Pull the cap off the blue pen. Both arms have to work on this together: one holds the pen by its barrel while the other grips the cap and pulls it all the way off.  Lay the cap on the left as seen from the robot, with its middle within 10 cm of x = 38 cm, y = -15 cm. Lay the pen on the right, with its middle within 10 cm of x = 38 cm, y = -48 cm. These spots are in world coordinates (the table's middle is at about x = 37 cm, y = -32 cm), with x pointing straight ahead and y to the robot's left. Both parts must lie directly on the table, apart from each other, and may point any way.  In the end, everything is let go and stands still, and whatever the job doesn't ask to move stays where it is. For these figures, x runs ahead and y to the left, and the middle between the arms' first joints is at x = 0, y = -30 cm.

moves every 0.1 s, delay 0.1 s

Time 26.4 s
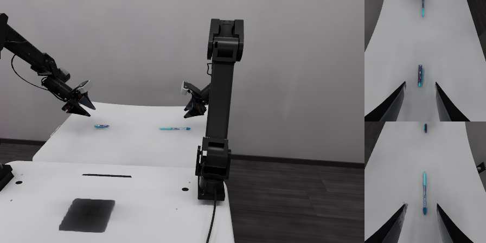C535 R502618438429570500502502600051 L403618442571571497496499400052

hold
hold
hold
hold
hold
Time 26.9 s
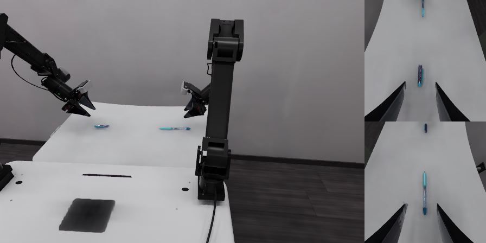C535 R502618438429570500502502600051 L403619442571571497496499400052

done
